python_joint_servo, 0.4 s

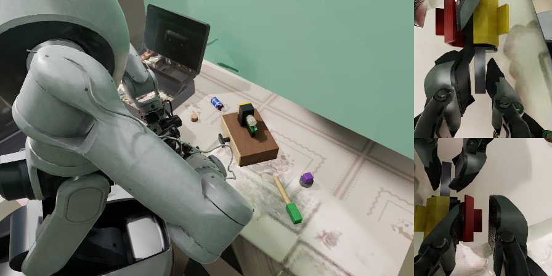R joints -28 -43 -24 -98 -72 -9 -11, 229 -13 43, -2 83 -55, 95 19 26, 24. L joints 61 -44 -6 -105 66 -6 -17, 192 23 18, 13 -69 -71, -98 -19 0, 10. Camera 70 -662 844, 24 63 -74, 93 -36 0
right.servo_j([-0.495, -0.753, -0.423, -1.704, -1.262, -0.163, -0.192])
right.gripper.move(0.024)
left.servo_j([1.061, -0.761, -0.101, -1.838, 1.159, -0.112, -0.290])
left.gripper.move(0.010)

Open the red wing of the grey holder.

right.servo_j([-0.486, -0.803, -0.404, -1.625, -1.242, -0.191, -0.220])
left.gripper.move(0.000)
